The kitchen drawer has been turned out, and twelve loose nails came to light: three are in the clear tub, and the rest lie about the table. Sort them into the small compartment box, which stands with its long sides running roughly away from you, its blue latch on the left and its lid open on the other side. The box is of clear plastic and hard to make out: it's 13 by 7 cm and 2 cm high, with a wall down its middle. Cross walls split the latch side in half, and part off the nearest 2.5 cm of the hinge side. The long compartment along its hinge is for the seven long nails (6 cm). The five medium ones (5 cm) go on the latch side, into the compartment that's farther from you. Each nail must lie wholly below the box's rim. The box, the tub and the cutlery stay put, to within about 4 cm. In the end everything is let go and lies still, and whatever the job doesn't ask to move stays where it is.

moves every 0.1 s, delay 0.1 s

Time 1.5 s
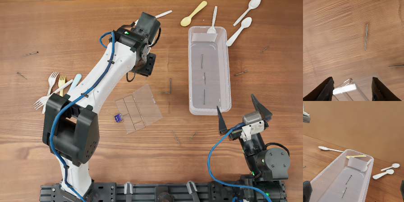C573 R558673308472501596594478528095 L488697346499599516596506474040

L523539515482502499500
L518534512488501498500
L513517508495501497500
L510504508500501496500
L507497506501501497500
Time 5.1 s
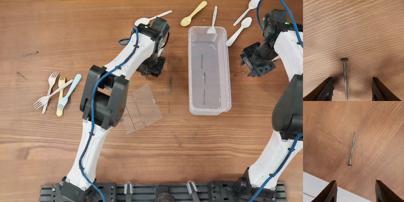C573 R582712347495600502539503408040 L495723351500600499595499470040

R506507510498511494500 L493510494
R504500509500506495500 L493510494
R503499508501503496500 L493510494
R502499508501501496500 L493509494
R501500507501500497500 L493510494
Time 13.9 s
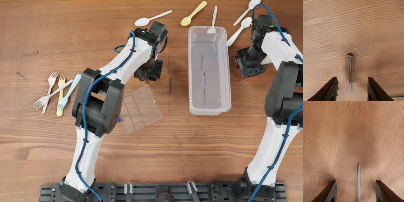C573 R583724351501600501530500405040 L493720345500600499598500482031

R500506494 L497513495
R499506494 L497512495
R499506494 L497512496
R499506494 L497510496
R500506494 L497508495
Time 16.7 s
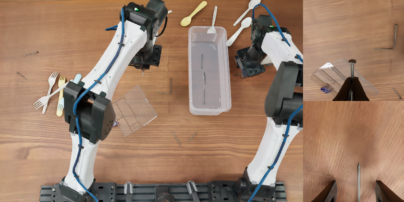C573 R583724351501600501530500405040 L491685340500600499599500489001

R499506494 L491479489509483495499
R499506494 L483503475504480497499
R500506494 L477518466500476499499
R499506494 L473528461499472500499
R499506494 L473532461500470500499
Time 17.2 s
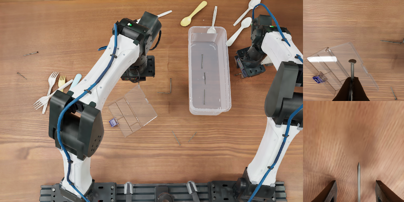C573 R583724351501600501530500405040 L485696327499600496600501509001

R499506494 L478530471502472499499
R499506494 L483529483504473498499
R499506494 L491520496505479498499
R499506494 L495512501505483498499
R499506494 L499503508506488497499
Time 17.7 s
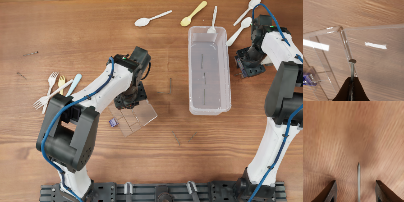C573 R583724351501600501530500405040 L479715316498600494594504534001

R499506494 L499502508505491498499
R500506494 L499497508504493498499
R500506494 L499494508504494498499
R499506494 L499492508504495498499
R499506494 L499491508504495498499
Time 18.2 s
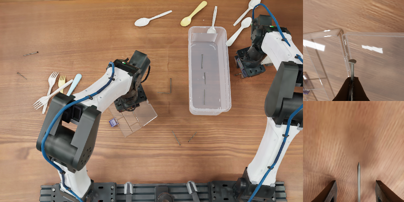C573 R583724351501600501530500405040 L479717316499600495593503537001

R499506494 L499491509504495498499
R500506494 L499491509504495498499
R499506494 L500491508504496498499
R499506494 L501491507503498498499
R499506494 L502491506503499499499
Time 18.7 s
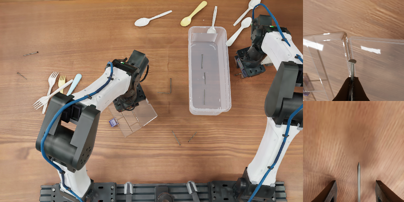C573 R583724351501600501530500405040 L478717317499600495591503541001

R499506494 L502491505503500499499
R499506494 L502492505
R500506494 L502495504
R499506494 L502497503
R499506494 L501498503
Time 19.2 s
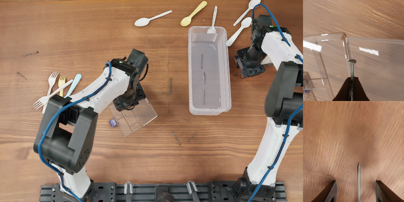C573 R583724351501600501530500405040 L478715318500600498591501542001

R499506494 L501498502
R499506494
R500506494
R499506494
R499506494498500501460 L495501498500497500499
R499506494498500501460 L490502495500493500499
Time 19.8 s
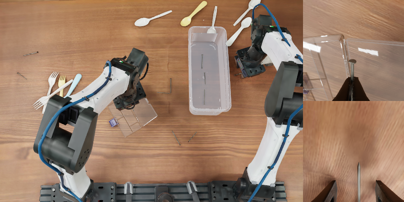C573 R583724351501600501530501405015 L478715318500600498591500542001

R500506492497500500485 L486503492499490500499
R500506492 L483507488498488501499
R500506492 L484512486497490501499
R500506492 L486514486497492501499
R500507492 L489515488497495501499
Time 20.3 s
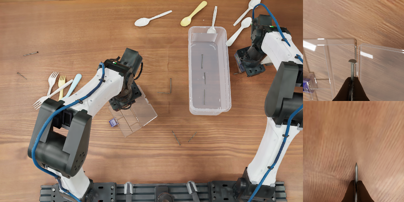C573 R583724351501600502530501405001 L475715318501600500586499551001

R500507492 L492515489497497501499
R500494492 L494516489497498501499
R500481492 L494517489496498501499
R499457494 L494515488496498502499
R500433503 L494514488496498502499
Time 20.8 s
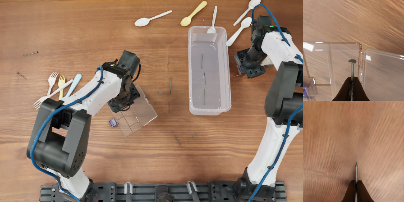C573 R582723345500600492530492405001 L474717318502600502585497552001

R498411514509500499499 L494514487495498502499
R494398517512500499499 L494513487495499502499
R484398512512500499499 L494512488495499502514
R476406507511501499499 L494512488495499502509
R465429499510499499500 L495500490496499501500
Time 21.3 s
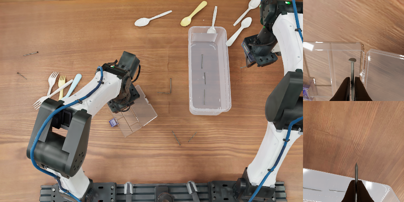C573 R578693345500600491531491405001 L474718317501600501585498553012

R458447495510497499500 L496487493497499501500
R446468486508491500499 L494473498
R438481480506485500499 L493459507502498500500
R432492473504475501499 L476455523507496499500
R430497472504468501499 L459459530509495499500
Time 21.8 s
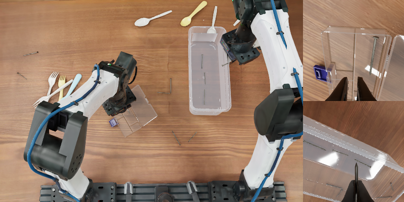C573 R554685340502600495548495412001 L469711314499600494583504556010

R430498471504463501500 L438471532508494501522
R430497472504459502499 L430479532507495503522
R430497473504457502499 L425484533507496504511
R431498473504456502500 L424489532506497505500
R431500474504456502499 L423495531504497505500
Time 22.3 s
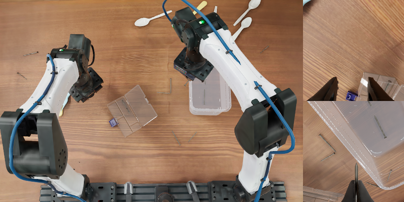C573 R523689328502600497586497449001 L439703325498600502571500571032

R431504474503456502500 L422499529502497505500
R429508477502456501500 L422498530503497505500
R426507480502456502500 L422497530504497505500
R429512483503456503500 L422499530504497505500
R435518483503457503500 L422502529503496505500
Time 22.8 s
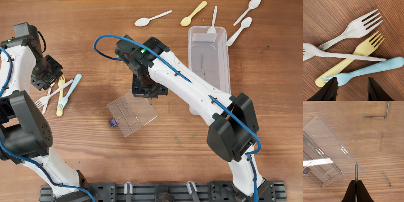C573 R491697315503600498599498510001 L403705337492599506559499580032

R453529487502461502500 L426507527502496505500
R465537495502466503499 L430511525502496504500
R481533500502474502500 L449516519502498503500
R495530500500481500500 L465519514501500503500
R501523499500487499500 L483513509500502502500
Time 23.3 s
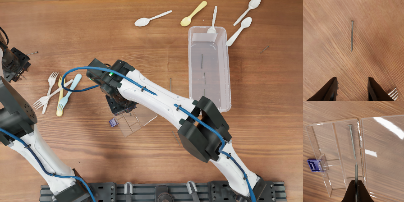C573 R479712312500600500590500543001 L381712343490599506552500586032

R501517499500490500500 L491504509501503502500
R500508499500493500500 L495498508502503502500
R500503499500495500500 L495496508502503503500
R499500500500496500500 L496496508502503502500
L496496507501503502500
